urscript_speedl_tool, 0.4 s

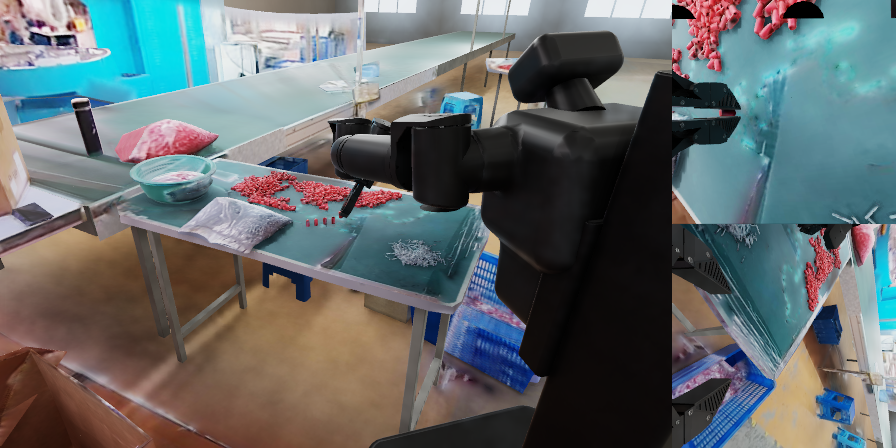R 522 530 1060, -33 61 72, 91 1 41, 108. L 34 596 1186, -42 91 4, -9 1 -100, 10. Camera 635, 0 47 88, 100 -1 0

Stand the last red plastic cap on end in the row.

speedl(in_tool([0.000, 0.000, 0.000, 0.00, 0.00, 0.00]), a=5) # right
rq_move(0) # right
speedl(in_tool([0.012, 0.000, 0.025, 0.02, -0.12, 0.06]), a=5) # left
rq_move(255) # left
